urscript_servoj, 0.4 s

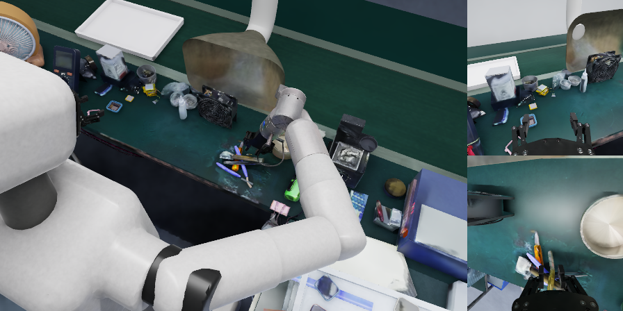R joints 61 37 -71 -76 141 59 -52, 471 -141 62, 4 34 -94, 10 -94 -33, 24. L joints 52 32 -26 -122 -35 3 -16, 362 329 139, 93 -26 -27, -28 -96 -3, 70. Camera -62 -342 966, 46 23 -86, 43 -90 -1
servoj([1.0704, 0.6428, -1.2429, -1.3181, 2.4591, 1.0236, -0.9113]) # right
rq_move(167) # right
servoj([0.9116, 0.5622, -0.4584, -2.1340, -0.6101, 0.0607, -0.2871]) # left
rq_move(0) # left

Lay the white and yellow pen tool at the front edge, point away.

servoj([1.0623, 0.6325, -1.2450, -1.2957, 2.4507, 1.0237, -0.8983]) # right
rq_move(169) # right
